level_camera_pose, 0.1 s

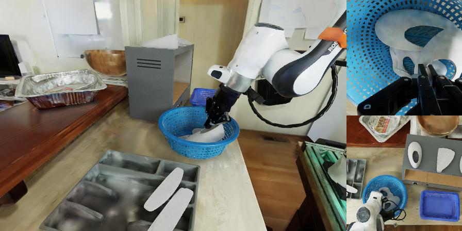R 140 298 536, -30 94 17, 33 27 -91, 5. Camera 401, 2 44 90, 100 -4 0
R535575384470594517533527409005

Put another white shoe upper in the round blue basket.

R534575384469593517531527409000
